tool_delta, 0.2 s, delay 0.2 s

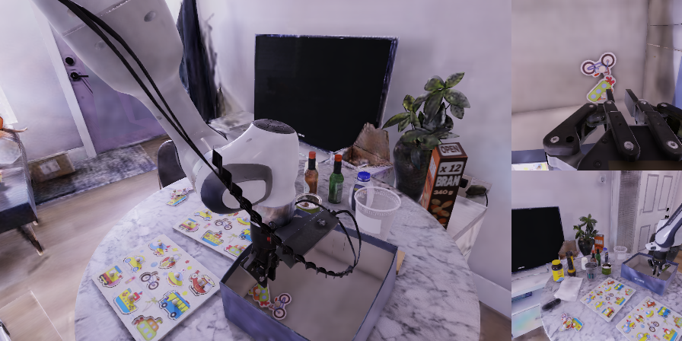R -8 500 432, -7 100 0, -70 -5 -72, 23. Camera 599, -3 48 88, 100 6 0

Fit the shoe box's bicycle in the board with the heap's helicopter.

R510491532500498441501
